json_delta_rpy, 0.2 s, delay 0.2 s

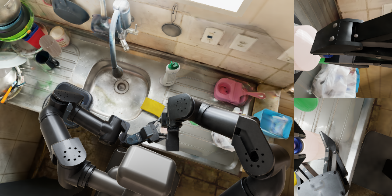R 297 -26 203, -2 -1 -100, -34 94 0, 25. L 301 -31 132, 69 -68 -26, -70 -71 0, 59. Camera 124 5 1201, 24 10 -96, 38 -93 -1

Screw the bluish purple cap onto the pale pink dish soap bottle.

{"right": {"position": {"x": -0.2, "y": 0.1, "z": -1.2}, "rotation": {"roll": 0.2, "pitch": -0.2, "yaw": -15.2}, "grip": 0.00}, "left": {"position": {"x": 0.4, "y": 0.1, "z": 0.4}, "grip": 0.18}}
